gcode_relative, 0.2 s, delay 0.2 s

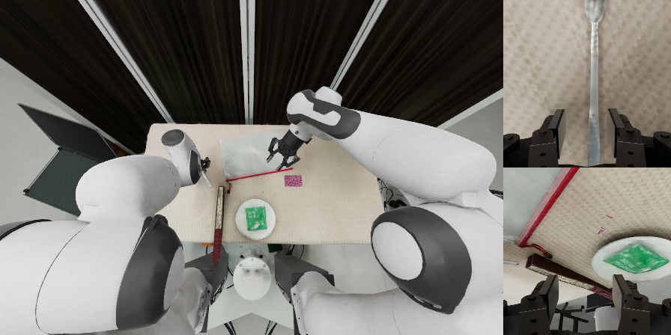R 486 -80 164, -47 48 -74, -68 -73 -4, 42. L 474 258 52, 0 1 -100, 56 -83 0, 34. Camera 197 10 866, 36 1 -93, 3 -100 0

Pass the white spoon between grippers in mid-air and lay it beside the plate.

T1 G91 G1 X0.0 Y0.0 Z0.0 A0.2 B0.1 C0.2 S42.3
T2 G91 G1 X0.3 Y-0.6 Z-0.1 A0.0 B0.0 C0.0 S33.8
